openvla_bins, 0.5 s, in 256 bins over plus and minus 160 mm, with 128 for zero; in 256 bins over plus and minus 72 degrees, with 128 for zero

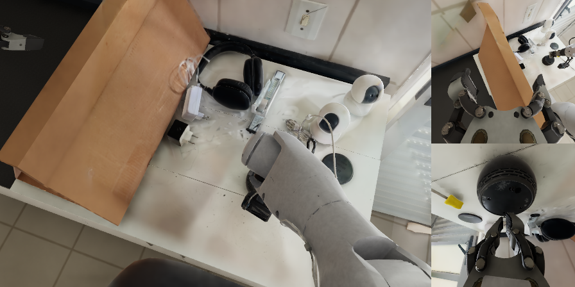R 149 57 896, 18 12 98, -85 -48 22, 5. L -322 -206 605, 59 -31 74, 71 64 -30, 121. Camera 904, 0 -40 -92

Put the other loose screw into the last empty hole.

127 128 128 128 128 128 43 128 128 128 128 128 128 255
